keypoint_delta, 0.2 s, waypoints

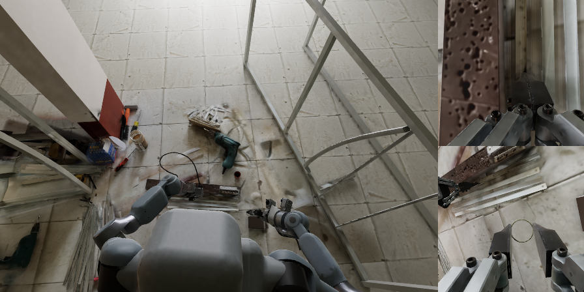R 153 1249 238, -55 79 28, 76 61 -22, 23. L -101 1416 367, 46 88 4, -7 9 -99, 0. Camera 1428, 0 90 44, 100 0 0

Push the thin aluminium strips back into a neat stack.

R500500500503503499496497501 L497502492498502497498502497
